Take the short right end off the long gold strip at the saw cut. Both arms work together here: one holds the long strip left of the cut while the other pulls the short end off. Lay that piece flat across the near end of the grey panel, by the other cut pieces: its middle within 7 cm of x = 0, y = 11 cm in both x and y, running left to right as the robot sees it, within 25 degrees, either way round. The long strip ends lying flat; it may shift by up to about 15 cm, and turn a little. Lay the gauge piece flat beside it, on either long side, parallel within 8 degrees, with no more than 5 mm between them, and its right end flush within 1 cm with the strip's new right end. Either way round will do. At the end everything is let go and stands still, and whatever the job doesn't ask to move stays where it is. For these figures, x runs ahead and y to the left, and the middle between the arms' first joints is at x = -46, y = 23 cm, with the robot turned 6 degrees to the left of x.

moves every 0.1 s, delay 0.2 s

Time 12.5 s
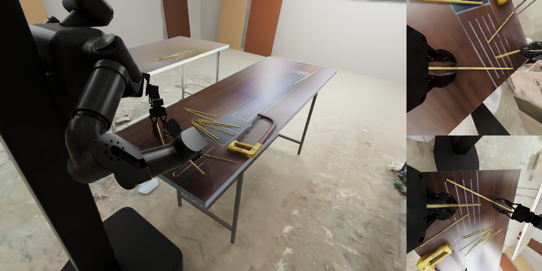C534 R484661449487574566575464556006e447579343 L448674502514590459406500467028e354604532

R510499539497495504495 L500487502
R506497526499497503495 L500492503
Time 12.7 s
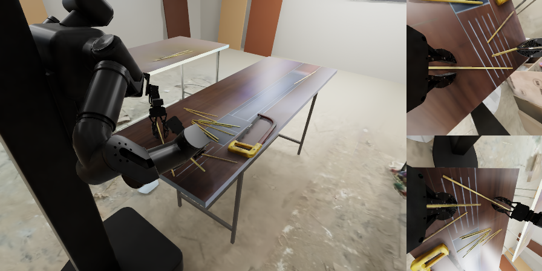C534 R485661456483575564575468558006e453583347 L448673501514590458405500467029e354604532

R507499525498497503495 L500489506
R507502530496496505495 L497484509
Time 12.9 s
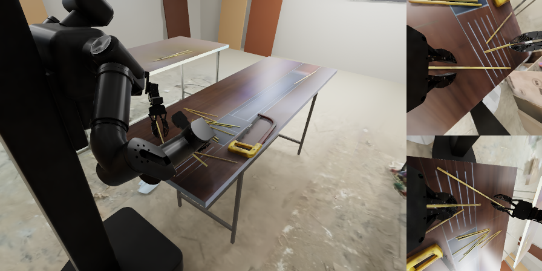C534 R486660462479575563574470561006e460587350 L448671501514590459405500467029e354603533

R510499538496495505495 L498480512
R507499524498497502495 L499487507
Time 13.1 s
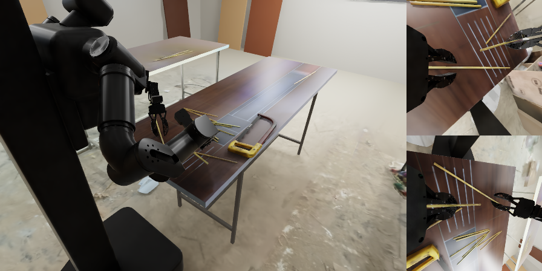C534 R487661467474576559573476563006e466590355 L447668503514590458405500467029e353602534

R508500525498497502495 L499485509
R507504530495496505495 L496479512
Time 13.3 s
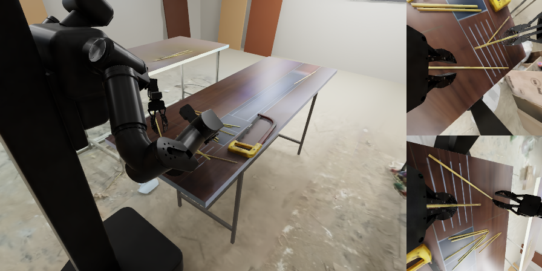C534 R488661473471577557572478566006e472593360 L447665504514590459406500467029e353601535

R511501538495495505495 L497473516
R508499525498497502495 L499483510
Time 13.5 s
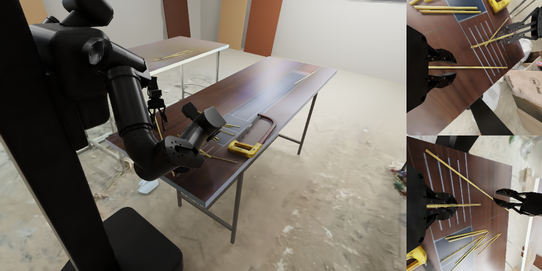C534 R489663477466578553571485568006e477596366 L446662506514590458405499467029e352600536

R509500525498499502495 L500484507
R508505530495499505495 L498481507
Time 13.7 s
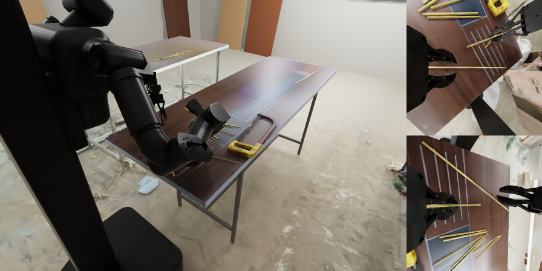C534 R491662483463578550570487571006e482598373 L446657508514590459406500467029e351599537

R510504539495499505495 L499476510
R507501526498500503495 L499485507
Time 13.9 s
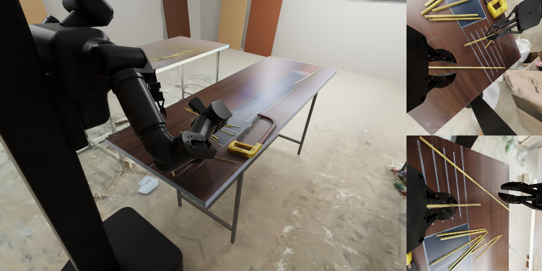C534 R492664488460579546570493572006e484601380 L445654509514590458405499467029e351598538

R507503524499500502495 L500494504
R507508525
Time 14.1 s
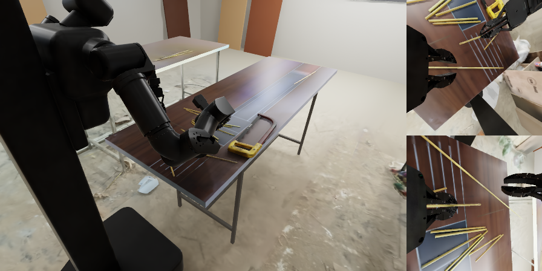C534 R493664494458579545569496572006e487603387 L445651510514590459406500467029e351597539

R507507527499500501495 Le500494505
R506505522498500502495 Le500493505
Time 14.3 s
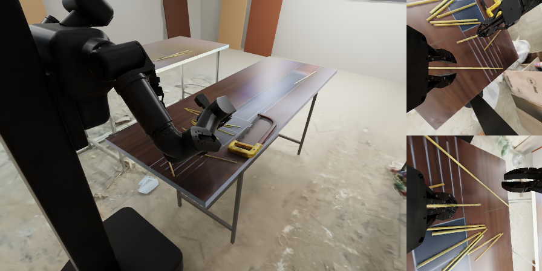C534 R494666499457579544570498572006e487604392 L445651510514590459405500467029e351596540

R504502513
R503504509
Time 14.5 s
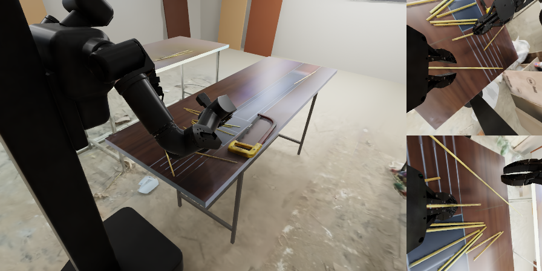C534 R495668503455579542569501572006e488605398 L445650511514590459406500467029e351595540

R503508507
R503509508
